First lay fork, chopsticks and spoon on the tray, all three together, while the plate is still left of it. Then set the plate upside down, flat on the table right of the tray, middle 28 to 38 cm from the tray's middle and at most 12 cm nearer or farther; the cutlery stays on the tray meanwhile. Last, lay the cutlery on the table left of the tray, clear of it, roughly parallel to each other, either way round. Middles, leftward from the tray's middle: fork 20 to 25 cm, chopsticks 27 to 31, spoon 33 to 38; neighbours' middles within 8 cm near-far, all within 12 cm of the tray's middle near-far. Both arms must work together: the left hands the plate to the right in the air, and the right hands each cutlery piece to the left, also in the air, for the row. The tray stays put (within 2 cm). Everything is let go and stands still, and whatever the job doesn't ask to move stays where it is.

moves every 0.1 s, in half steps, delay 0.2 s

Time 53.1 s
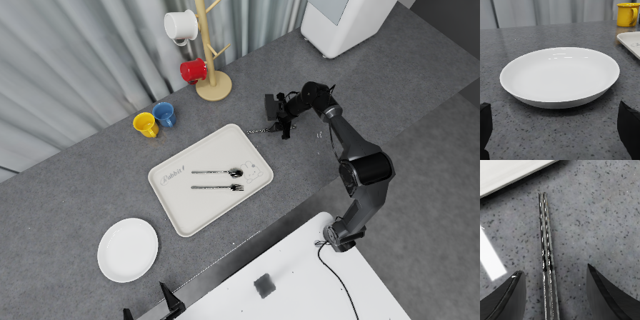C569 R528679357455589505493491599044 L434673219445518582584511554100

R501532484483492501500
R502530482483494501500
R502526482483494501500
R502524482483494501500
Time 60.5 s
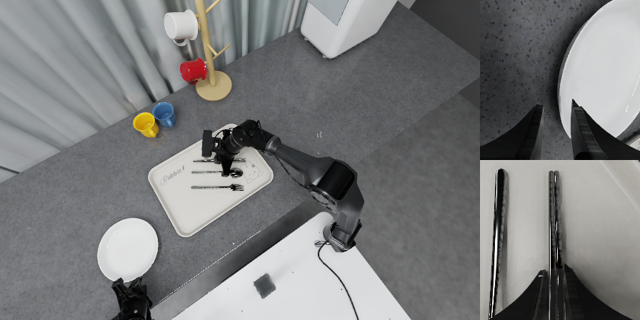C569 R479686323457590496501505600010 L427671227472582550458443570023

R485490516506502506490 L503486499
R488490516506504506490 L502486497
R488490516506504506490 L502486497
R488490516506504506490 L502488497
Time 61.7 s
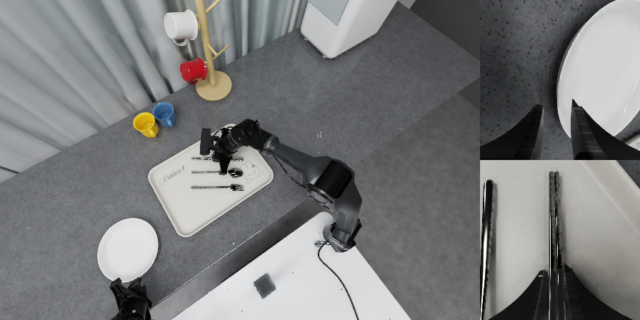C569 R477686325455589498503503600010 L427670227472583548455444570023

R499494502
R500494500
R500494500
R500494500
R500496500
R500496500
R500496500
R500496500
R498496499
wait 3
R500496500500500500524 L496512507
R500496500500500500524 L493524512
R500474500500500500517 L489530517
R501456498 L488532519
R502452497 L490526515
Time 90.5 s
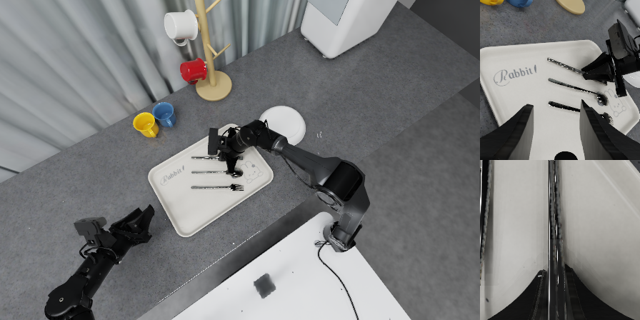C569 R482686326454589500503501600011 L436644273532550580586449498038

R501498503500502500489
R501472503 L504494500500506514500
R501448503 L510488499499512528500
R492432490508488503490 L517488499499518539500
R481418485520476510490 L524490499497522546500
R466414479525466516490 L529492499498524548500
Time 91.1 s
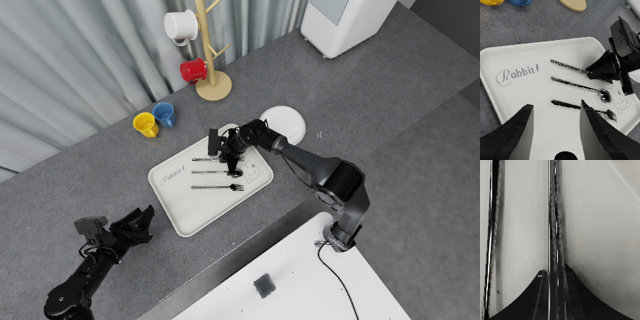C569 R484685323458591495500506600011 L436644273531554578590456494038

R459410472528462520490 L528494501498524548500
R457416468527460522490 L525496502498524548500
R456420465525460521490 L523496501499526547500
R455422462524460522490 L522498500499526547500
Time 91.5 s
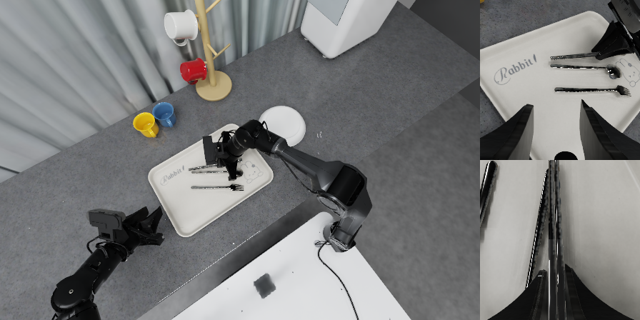C569 R481678316458590493477497597011 L442645272530563571595476481038

R453424458524462522490 L521498501499526547500
R451424457523462524490 L519502503499526547500
R451424457521462523490 L516502505501526548500
R452426456520462525490 L513504506501526548500
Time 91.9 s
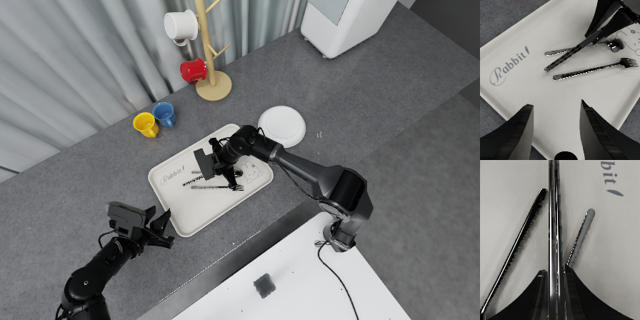C569 R476674308457589489453488588011 L447646272527572564594495466038

R452428456520462525490 L511506509501524548500
R455432459518466523490 L509508513501524548500
R458434466516470524490 L505510518501524548500
R463442476512478522490 L498512522501526550500
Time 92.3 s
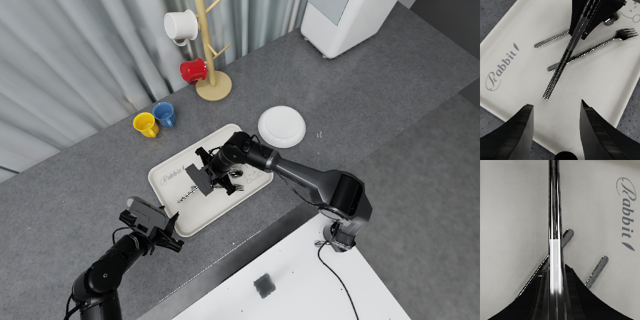C569 R471669300455588486434478572011 L452649271522579558586512451038

R466450486509486520490 L494512525501526550500
R473456497505494518490 L489518533504516538500
R476456504504500517490 L486520536507506526500
R479458508504504517490 L484518540511500516500
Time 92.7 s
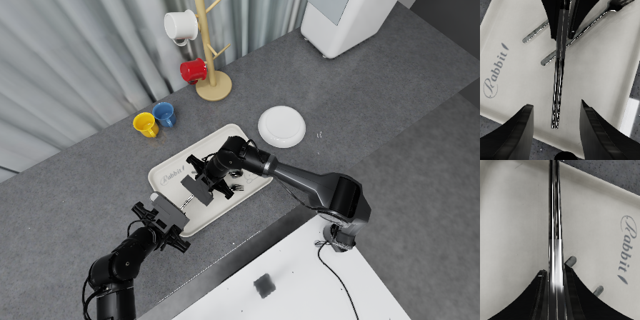C569 R468667296455588483426474562011 L454653273515585551574524437038

R477456509504504517490 L483508534512500515500
R477458509504504517490 L483506530512500515500
R479458510504506517490 L485502528513500513500
R482464510502506515490 L486502529511498512500
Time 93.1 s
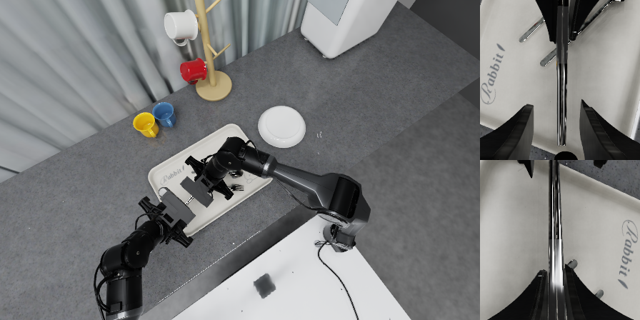C569 R467666295454587483426473561011 L454658276514585551573526437038

R486472508501504513490 L486502529511498512500
R490478505502502508490 L487502527511498512500
R495486504 L487500527511498512500
R499492502 L487498525511500512500
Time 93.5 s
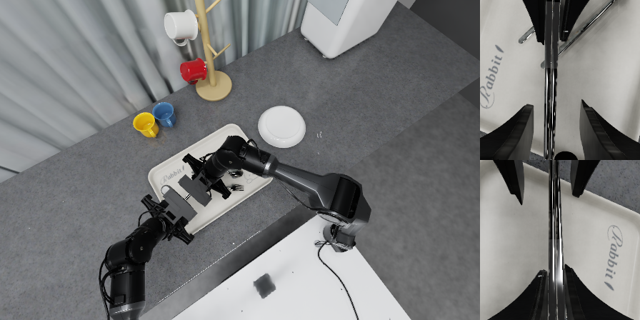C569 R465663296450585485428469562011 L455660278513585551573526436038

L486494522511500512500
L485490519511500512500
L487486518511498512500
L487484518511498512500
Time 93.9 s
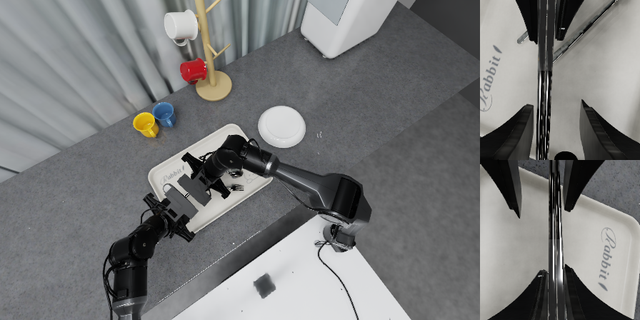C569 R465662296449585485428468562011 L455662279513585550573526436038

L487484518511498512500
L485484516513498513500
L486486515511498509500
L490488508507500507500
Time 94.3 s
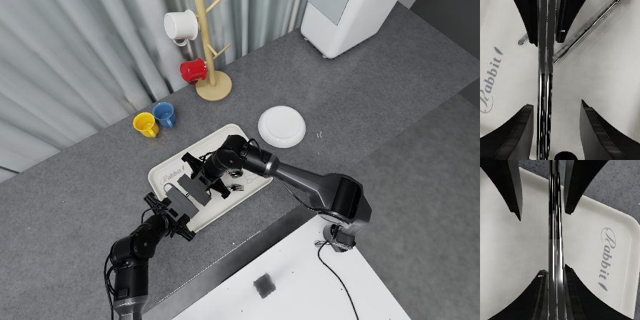C569 R465662296449585485428468562011 L454662280512585552572529437038

L493492503504500505500
L497494501
L498494499
L500494500
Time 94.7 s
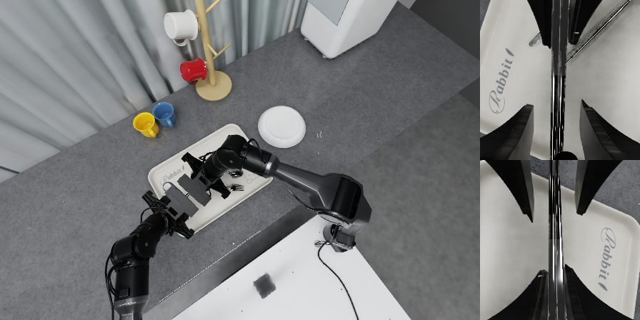C569 R465662296449585485428468562011 L453661281509584554572532438038

L500496500
hold
hold
L500498500500500500463
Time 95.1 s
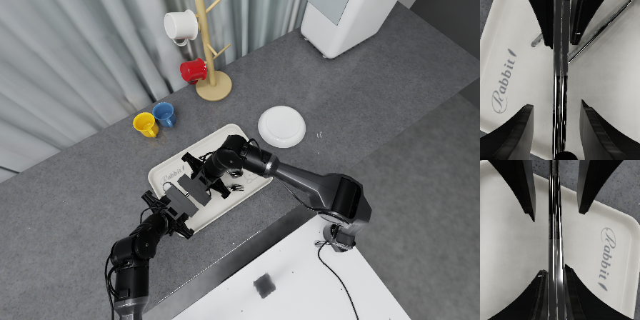C569 R465662296449585485428468562011 L453661281509583554571533438038

L500498500500500500463
L500500500500500500478
L500500500500500500492
L500498500500500500492
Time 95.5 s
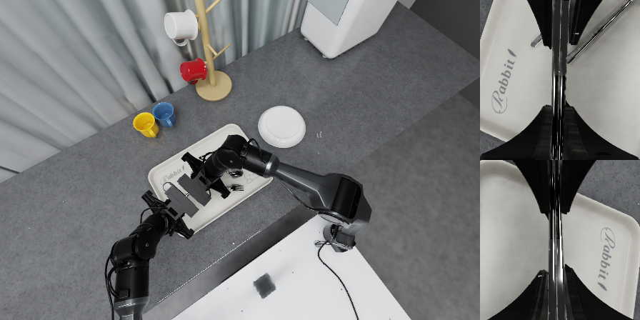C569 R465662296449585485428468562011 L453661281509583554571533438010

L500498500501500498492
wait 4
R500502500500500500527
R500502500500500500527
R500502500500500500519
hold
hold
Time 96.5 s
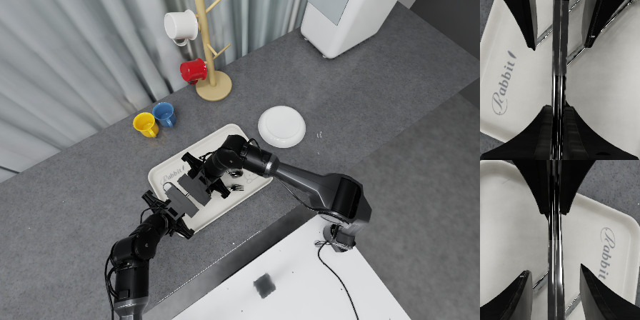C569 R465662296449585485428468562036 L454660281510583555571533438010

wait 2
R513474499
R525448497
R534434495499500502500
R539448506496512500500 L485506490498486496492
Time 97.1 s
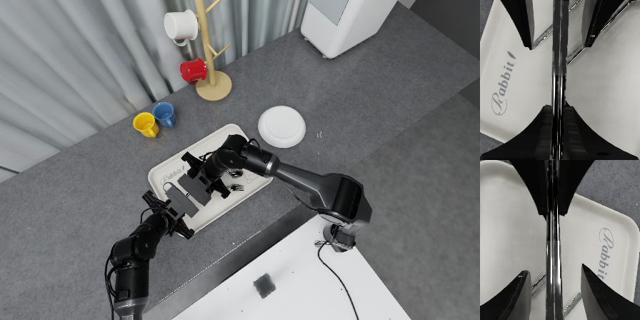C569 R465659296448584485429467562036 L454661281510583555571533438010

R537470516493522500500 L470512481497470493492
R532498525489530495500 L457514475496458491492
R528520530486532491500 L451514473496454491492
R522532536486532491500 L448512474498454492492
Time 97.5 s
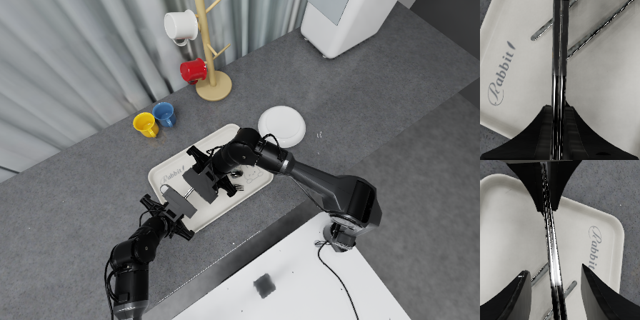C569 R471651296445583487434467568036 L451662278506584554579529446010

R520536536486532491500 L448514474498454492492
R517538537485532493500 L448514474501454491492
R515538536487534494500 L447516476501454491492
R515540536488534493500 L447516476501454491492
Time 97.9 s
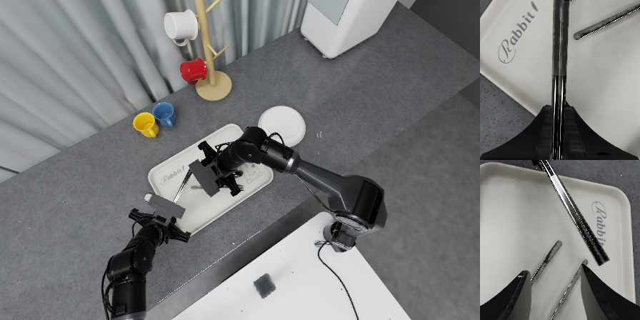C569 R475655300447584490446475580036 L445664273498585553592522468010

R514540535488532493500 L447516476503454492492
R514542535486532491500 L447518476503454492492
R514542535485532493500 L445518475504454493492
R515546533486532491500 L444518476505454492492
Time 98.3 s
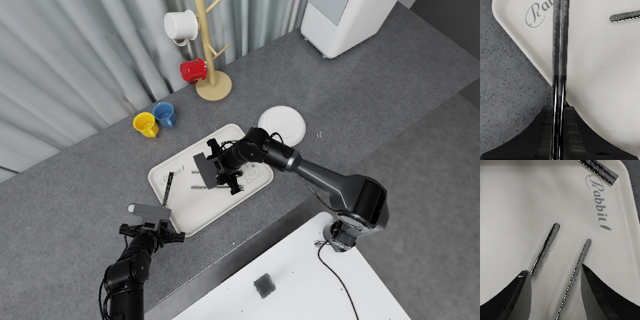C569 R478660303448585493460483590036 L438667269490585551599516494010

R515548533488532493500 L444518476507456493492
R515550533488532493500 L444520476507456493492
R514552535486532491500 L447522476507456493492
R514554535486532491500 L447524476507456493492
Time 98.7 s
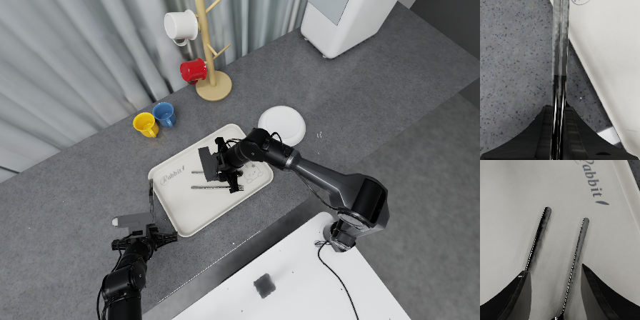C569 R480666307450586496475490596036 L431670264483585550598508520010

R512558534486532491500 L446526477506458494492
R512562529488532490500 L449532480504460493492
R510560525488530490500 L456536484504462493492
R509550520489522491500 L464530489503472495492
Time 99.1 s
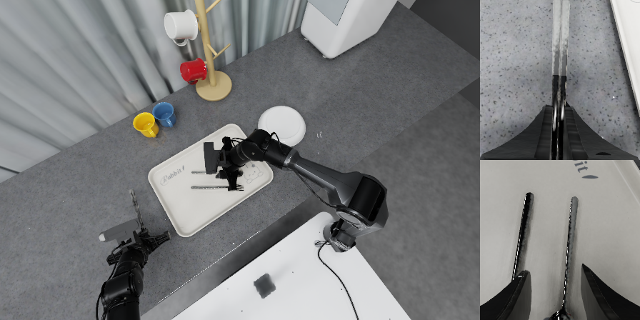C569 R482672310451587498492498600036 L424674260476585547589500545010

R506546516495514492500 L476532497498486499492
R506544513499506494500 L483532501492498502492
R505544510 L486534503489502502492
R505540510 L487532501489502502492
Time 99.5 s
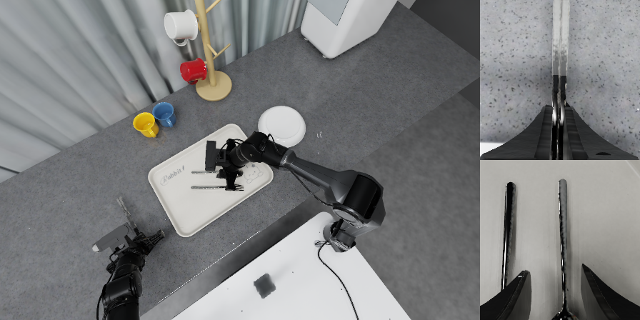C569 R482678311453588499502502600036 L422677258474585546582495556010

R504538509 L489530502491502504492
R503534507 L489528502491502504492
R503534507 L489528502491504504492
R503534507 L490526501491504504492
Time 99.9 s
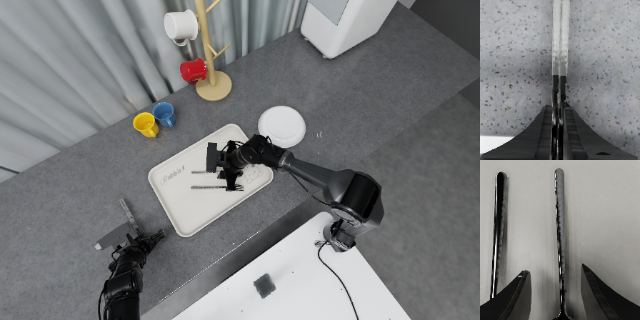C569 R482681311453589499502502600036 L422681258475587543582495557010

R503528507 L490520501492504505492
R504522505 L490516501494504506492
R504518505 L490514501494504506492
R504516505 L490514501494504506492
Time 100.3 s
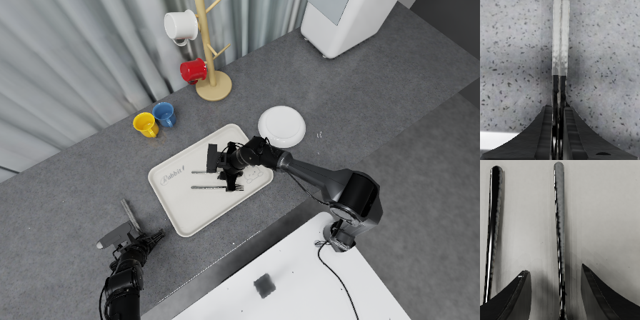C569 R482684311453588499502502600036 L421682258476588542582495557010

R504516505 L490514501494504506492
R504516505 L490514501494504506492
R504514505 L492510502495504504492
R502508504 L494506501
R503504502 L497502501
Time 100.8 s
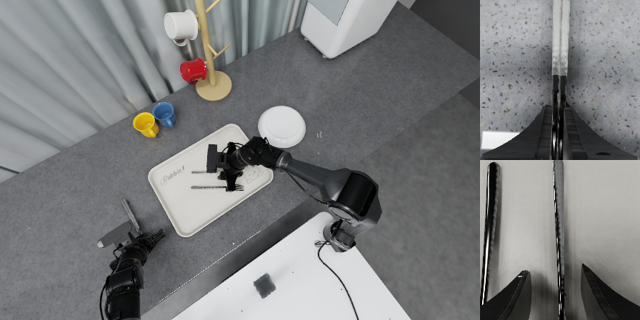C569 R483685312454589499502502600036 L421683258475588541583498556010

hold
hold
hold
hold
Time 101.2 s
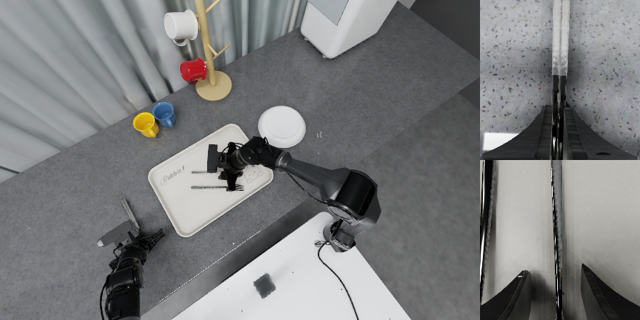C569 R483686312455589499502502600036 L420683259475588541583498556010

hold
hold
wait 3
R500500500500500500463 L499502497500500500531
R500500500500500500463 L499502497500500500531
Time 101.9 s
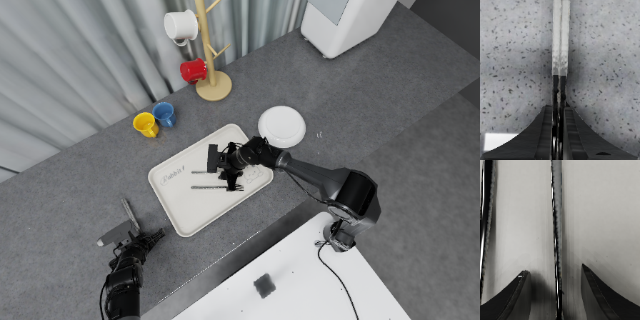C569 R483686312455589499502502600036 L420683259475588541583498556010

R500500500500500500479 L501502498500500500522
L503502499
L503502499
hold
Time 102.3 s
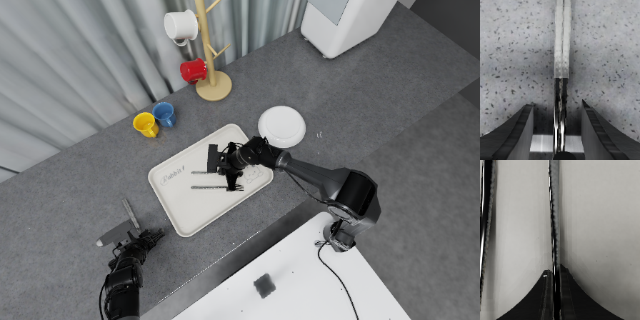C569 R483686312455589499502502600005 L420683259474588540583499556039

L503502499
R500474500 L504476498
R501450498 L502450497
R497438493503490502496 L511432502498514506500
R493436489510480504496 L519418512502528511500
R487446483513472506496 L529424518503538514500
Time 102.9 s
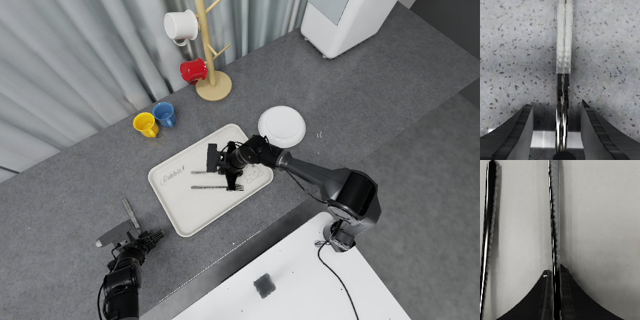C569 R483682312455589498500502600004 L420680258475589538584500554039

R483454478516468505496 L538430522502544515500
R479458470514464504496 L544438523502546515500
R475458465513464506496 L546440524503546514500
R474458462513464506496 L548442526506546513500
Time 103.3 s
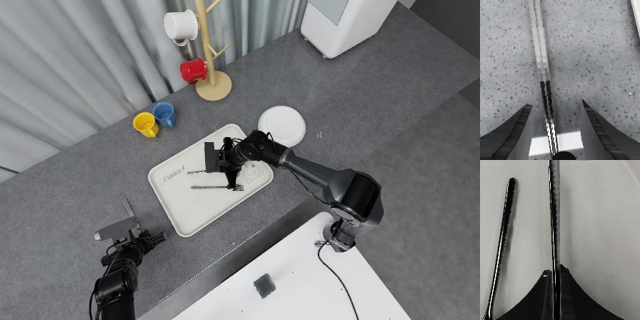C569 R481675311453588498486494599004 L425671260477588542594508534039

R474462462513464506496 L548442526506546513500
R472464461510464506496 L549442527506546513500
R471468460510464506496 L549444527506546513500
R471470460510464506496 L552446526507546511500
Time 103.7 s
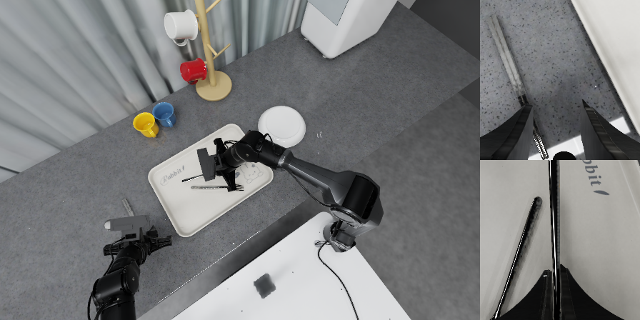C569 R477670308451587496467485593004 L431665262483587547599515509039

R471472460510464506496 L552446526507546511500
R471472460508464505496 L554448527507546511500
R472472458508464505496 L553450529508548510500
R470474457510464506496 L553454529508548510500
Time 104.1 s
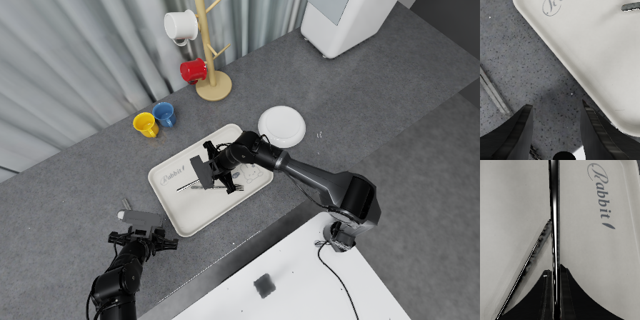C569 R473667304450586493450478584004 L438659265489586550596522483039

R471474456510464506496 L554458530508548510500
R474474460507468507496 L556464531508546510500
R477476462506472506496 L556466531507546507500
R483480468504478505496 L556472535506546506500
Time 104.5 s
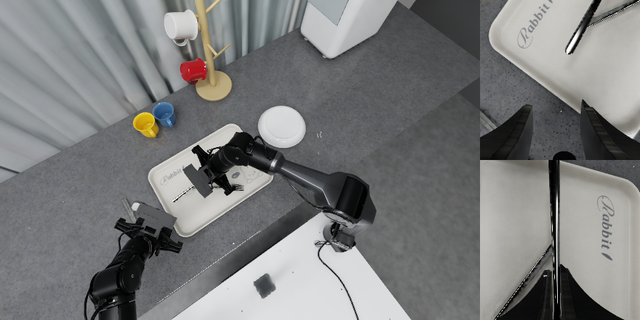C569 R468664300449585489436471571004 L444655269497584554586529459039

R485482471502482504496 L555480537504548505500
R491484477501488503496 L545498538504532500500
R494486480498494503496 L532510535507518497500
R496488481496496502496 L525512532506506494500
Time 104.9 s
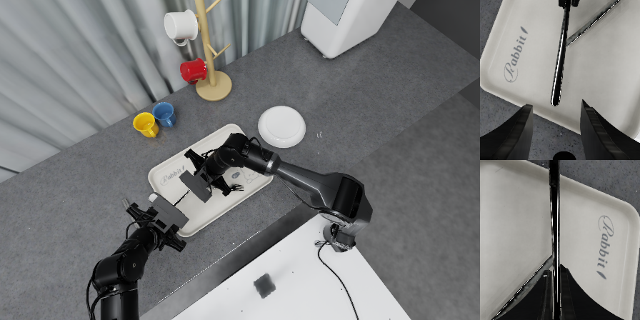C569 R466663299449585488430467563004 L450654274505585553572533439039

R496488483 L519502526508502495500
R496488483 L517500522506502494500
R496488483 L516500520507500493500
R497490486 L516500520507500493500
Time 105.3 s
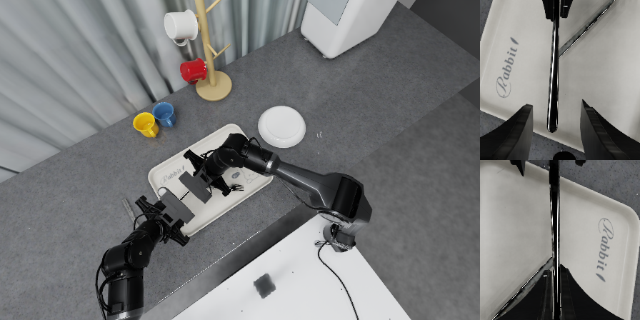C569 R466663298449585487430467563004 L451658277507585552571533437039

R498492492 L518500521507500493500
R500494496 L517498518506500494500
R499496497 L517498518506500494500
L515496517506500494500
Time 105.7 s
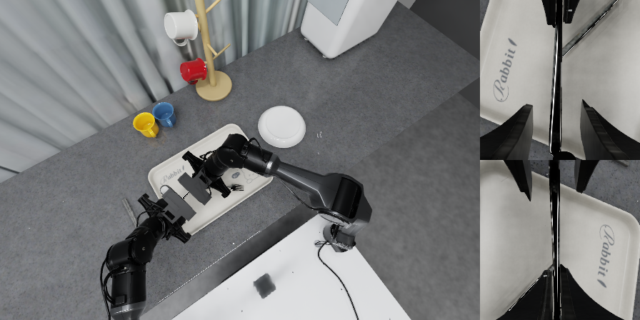C569 R465662297449585485429468563004 L451661279507585552571533437039

L515492514508500495500
L514486511509500494500
L514484509507500493500
L514482509506500494500
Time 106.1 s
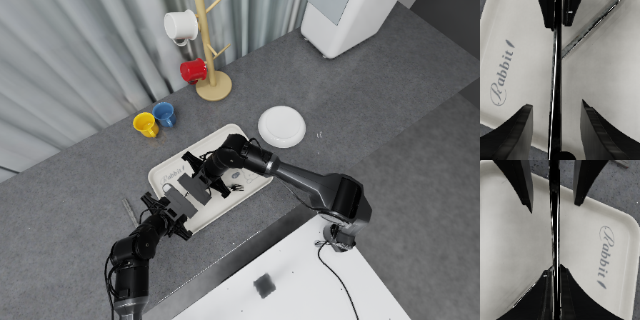C569 R465661296449585485429468563004 L452663280507585552571533437039

L512482507506500494500
L513482506506500494500
L510482506506500494500
L508484505507500497500
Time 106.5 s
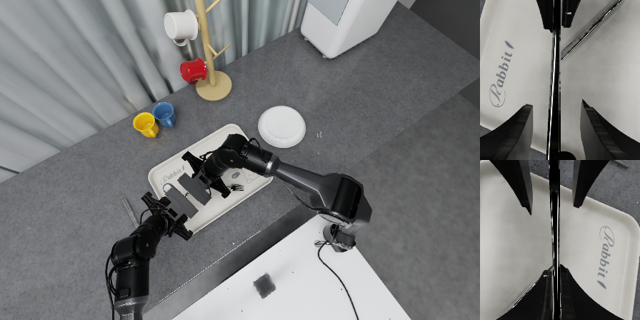C569 R465661296449585485429468563004 L452663280508585553571532437039

L505486503
L502490501
L500492500
L500494500
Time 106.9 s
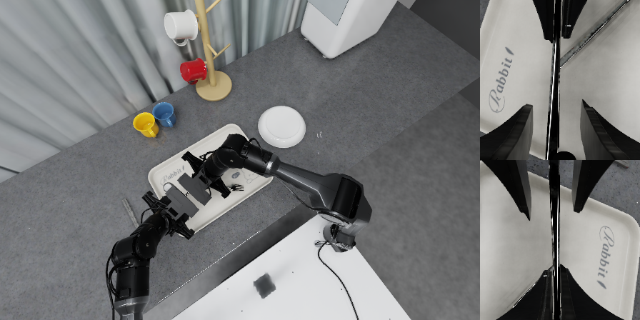C569 R465661296449585485429468563004 L453661281509584554571532438039

hold
hold
hold
hold
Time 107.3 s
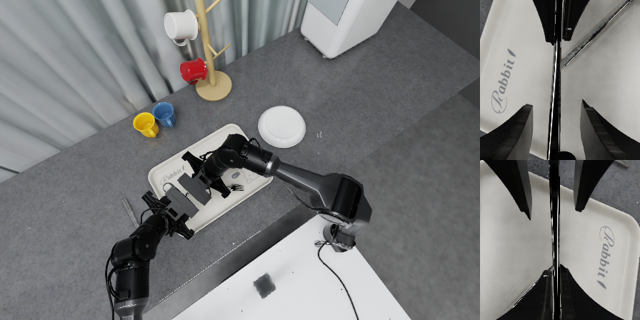C569 R465661296449585485429468563004 L453661281509583555571533438039

hold
L500500500500500500462
L500500500500500500462
L500500500500500500477
L501500498498500499493
L501500498498500499493
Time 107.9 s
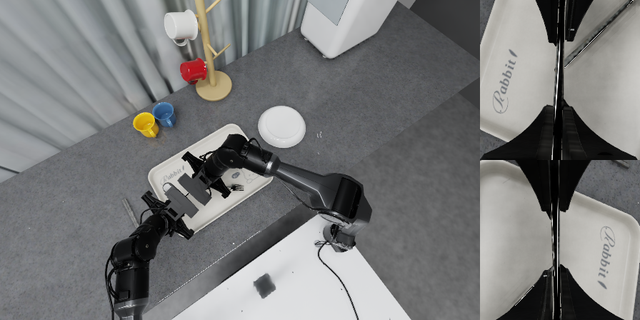C569 R465661296449585485429468562004 L453661281509583555571533438008

L501500498498500499493
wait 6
R499502502500500500534
R499502502500500500534
R499502502500500500523
R499502502500500500505
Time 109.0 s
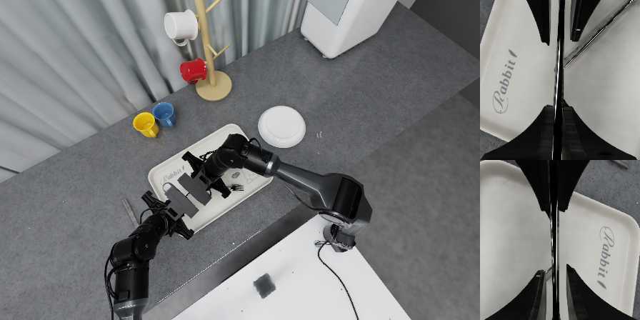C569 R465661296449585485429468562033 L453660281509583554571533438008

hold
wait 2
R513474499
R525446497501502503500
R534434495
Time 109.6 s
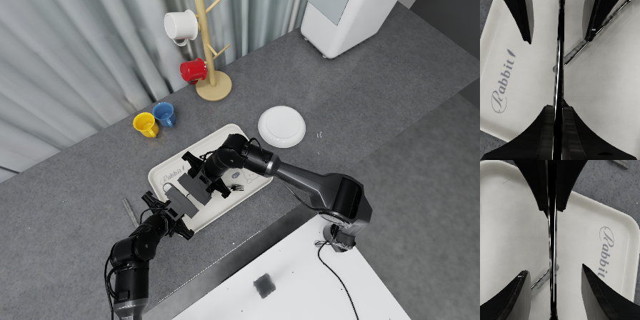C569 R465660296448584485429467562037 L453660281509583554571533438008

R539448499497512501500 L479506489500486496493
R540470504493522500500 L458512476500470493493
R539502510489528495500 L442514465499460490493
R533524516486532491500 L433514460499454490493
